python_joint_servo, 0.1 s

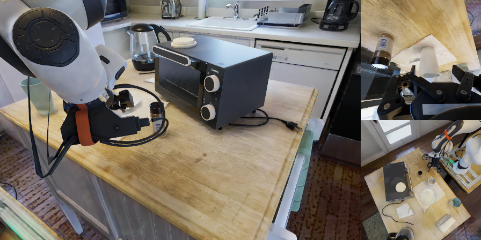R joints -27 -12 -16 -165 66 134 -144, 331 -114 113, 50 50 -71, -71 70 0, 88. Camera 14 -558 405, 70 46 -54, 53 -85 -4
arm.servo_j([-0.463, -0.201, -0.274, -2.886, 1.158, 2.333, -2.505])
arm.gripper.move(0.088)

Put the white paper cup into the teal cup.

arm.servo_j([-0.458, -0.188, -0.273, -2.883, 1.171, 2.335, -2.517])
